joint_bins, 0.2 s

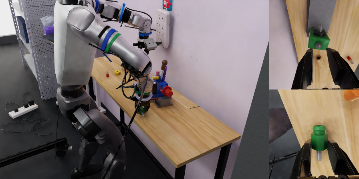R joints -52 -45 89 3 34 37 19, 208 -95 21, 2 25 -97, 100 -10 -1, 26. L joints -75 44 -79 38 -12 29 -65, 327 208 132, 0 0 -100, -98 -18 0, 23. Camera -87 -875 585, 28 83 -48, 95 -32 0

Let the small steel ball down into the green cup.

129 107 120 120 135 105 143 0 128 128 128 128 128 128 128 71
